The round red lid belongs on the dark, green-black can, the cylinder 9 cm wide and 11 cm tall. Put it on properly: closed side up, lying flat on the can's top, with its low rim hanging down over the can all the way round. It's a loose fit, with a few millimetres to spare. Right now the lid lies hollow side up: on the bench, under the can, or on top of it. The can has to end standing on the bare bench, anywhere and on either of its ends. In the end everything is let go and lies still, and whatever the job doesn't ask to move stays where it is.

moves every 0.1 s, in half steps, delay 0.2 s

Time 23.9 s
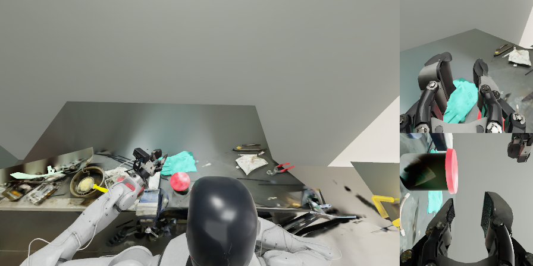C549 R500724347416500554500400500037e627733284 L461686382559495581581500441026e378687265

hold
hold
hold
hold
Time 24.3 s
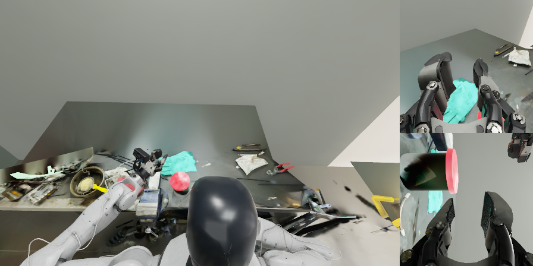C549 R500724347416500554500400500037e627733284 L461686382559495581581500441026e378687265

hold
hold
hold
hold
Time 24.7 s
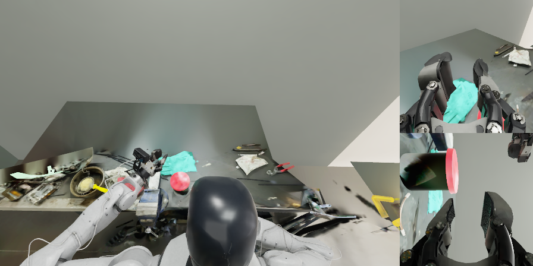C549 R500724347416500554500400500037e627733284 L461686382559495581581500441026e378687265

done
